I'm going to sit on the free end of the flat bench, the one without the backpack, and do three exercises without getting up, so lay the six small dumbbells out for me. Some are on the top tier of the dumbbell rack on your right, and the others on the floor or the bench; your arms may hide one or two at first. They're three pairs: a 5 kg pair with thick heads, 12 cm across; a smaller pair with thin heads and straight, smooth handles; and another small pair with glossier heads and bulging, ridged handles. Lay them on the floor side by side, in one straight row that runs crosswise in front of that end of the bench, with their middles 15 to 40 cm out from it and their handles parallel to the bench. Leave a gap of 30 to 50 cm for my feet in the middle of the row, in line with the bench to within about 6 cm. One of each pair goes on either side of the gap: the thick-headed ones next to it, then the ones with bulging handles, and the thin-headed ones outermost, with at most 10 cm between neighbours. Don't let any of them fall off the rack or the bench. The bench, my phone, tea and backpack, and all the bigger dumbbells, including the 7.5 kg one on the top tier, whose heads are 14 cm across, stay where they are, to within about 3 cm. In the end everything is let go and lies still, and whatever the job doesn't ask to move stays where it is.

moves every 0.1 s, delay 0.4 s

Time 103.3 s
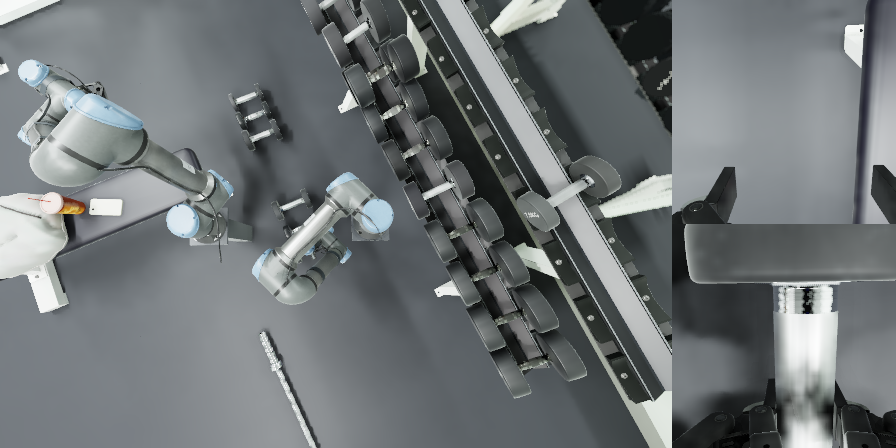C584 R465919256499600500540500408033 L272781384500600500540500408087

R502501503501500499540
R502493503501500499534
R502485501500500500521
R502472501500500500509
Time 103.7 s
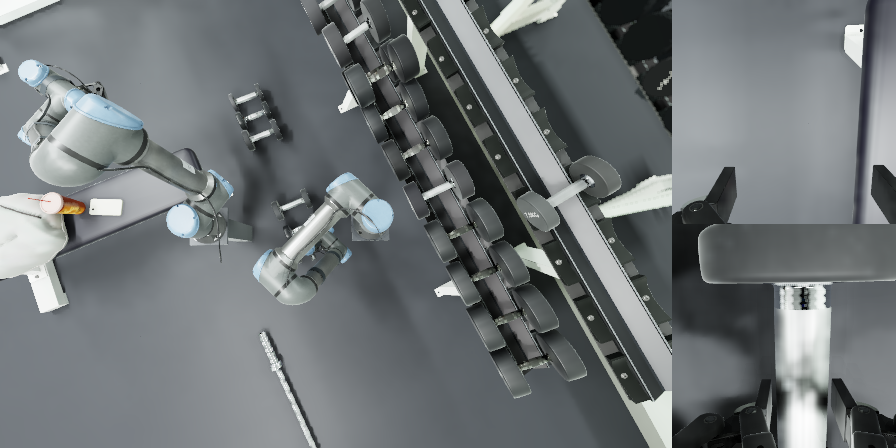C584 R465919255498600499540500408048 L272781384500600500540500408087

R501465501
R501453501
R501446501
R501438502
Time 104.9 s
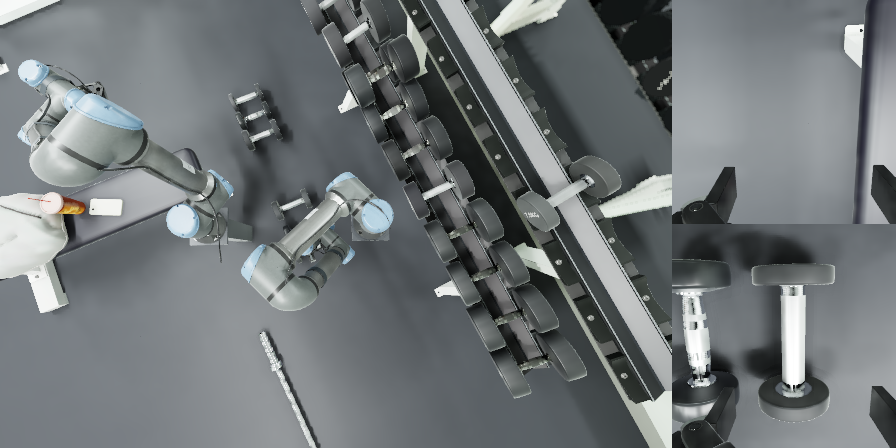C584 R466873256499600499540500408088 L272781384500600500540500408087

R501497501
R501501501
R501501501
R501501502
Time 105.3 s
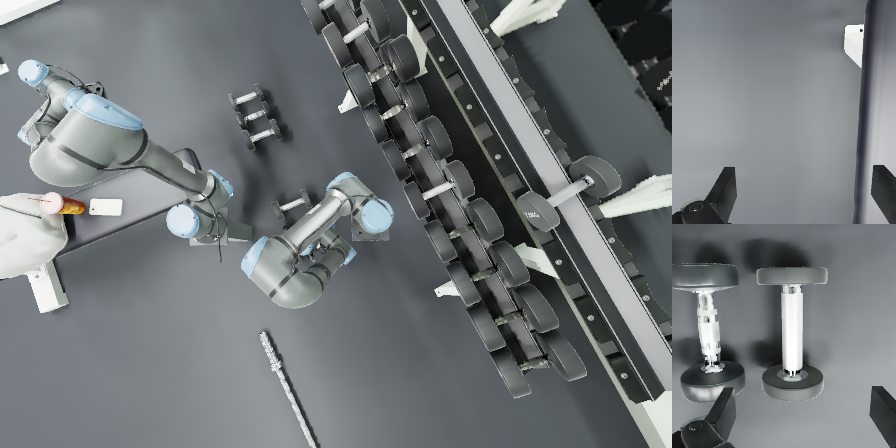C584 R466865256499600499540500408088 L272781384500600500540500408087

R501501501
R501501501
R501501501
R501501502
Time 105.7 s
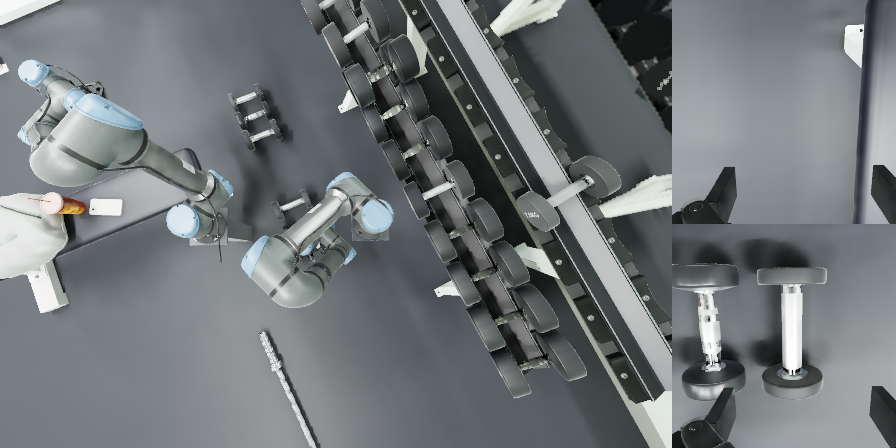C584 R466864256499600499540500408088 L272781384500600500540500408087

R501501502
R501501502
hold
hold
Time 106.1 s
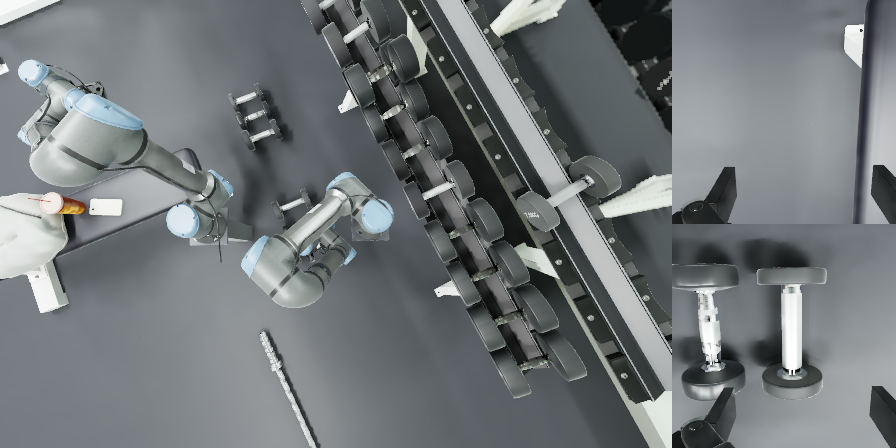C584 R466864256499600499540500408088 L272781384500600500540500408087

hold
hold
hold
hold
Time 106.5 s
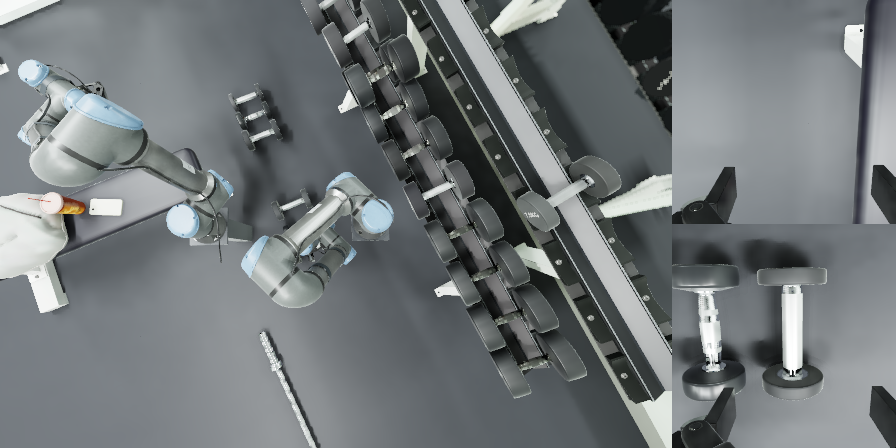C584 R466864256499600499540500408088 L272781384500600500540500408087

done
